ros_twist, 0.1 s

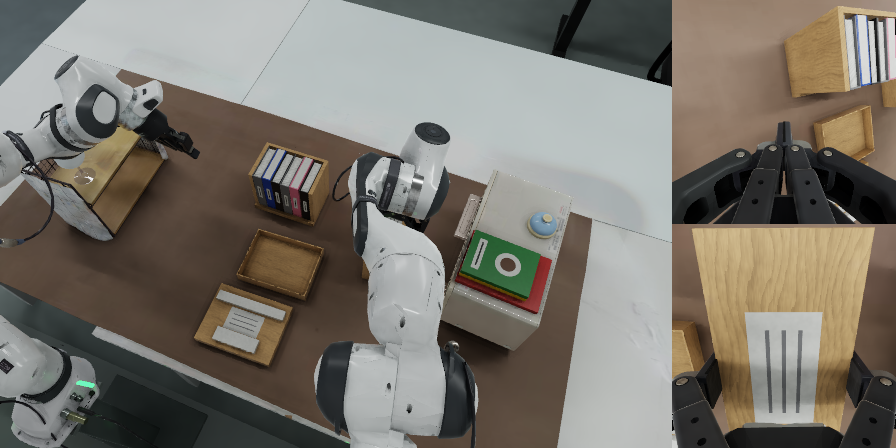R 600 -243 144, -9 12 -99, 8 -99 -13, 80. L 591 290 201, 21 -50 -84, -14 -87 48, 1. Camera 5 -341 1189, 46 19 -87, 38 -93 0

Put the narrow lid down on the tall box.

right_twist: {linear: {x: 0.000, y: 0.000, z: 0.000}, angular: {x: -0.02, y: -0.03, z: 0.02}}
right_gripper: {position: 0.040}
left_twist: {linear: {x: 0.000, y: 0.000, z: 0.000}, angular: {x: 0.00, y: 0.00, z: 0.00}}
left_gripper: {position: 0.001}
